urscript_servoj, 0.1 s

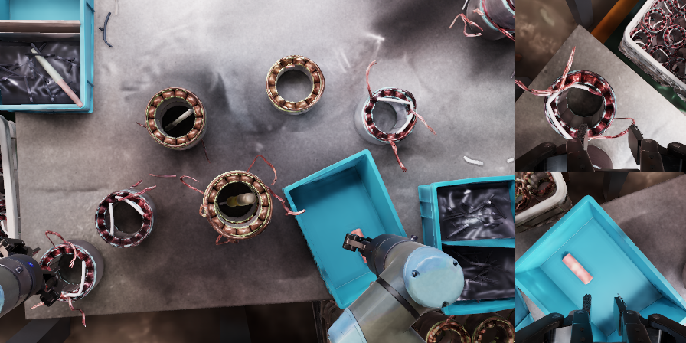R joints 44 -92 112 -110 -90 -27, 409 -539 188, -1 0 -100, 32 95 0, 26. L joints 40 -94 118 -115 -90 -2, 380 66 161, 1 0 -100, 74 68 1, 46. Camera 560 -254 1158, -1 -8 -100, 0 -100 8
servoj([0.7708, -1.6134, 1.9566, -1.9218, -1.5785, -0.4647]) # right
rq_move(179) # right
servoj([0.7037, -1.6369, 2.0617, -2.0109, -1.5775, -0.0277]) # left
rq_move(121) # left

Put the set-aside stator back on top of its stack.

servoj([0.8024, -1.6239, 1.9201, -1.8740, -1.5784, -0.2263]) # right
rq_move(178) # right
servoj([0.7225, -1.6708, 2.0828, -1.9963, -1.5778, -0.0113]) # left
rq_move(122) # left
